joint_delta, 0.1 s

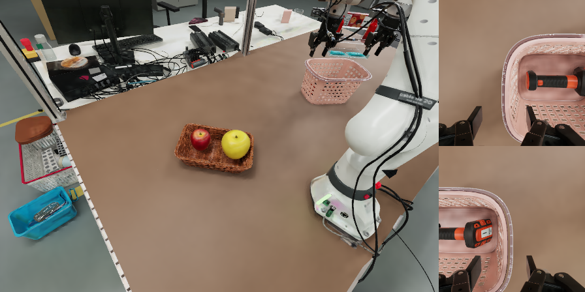R joints -11 -19 58 -137 19 125 63, 312 -173 245, 0 0 -100, -49 -87 0, 60. L joints -22 20 -25 -101 10 119 -22, 457 82 241, 0 0 -100, -49 -87 0, 60. Camera 2 1096 671, 48 -46 -75, -63 -77 8

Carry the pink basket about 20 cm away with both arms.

R502493499499502497499501 L503494497498498497502501
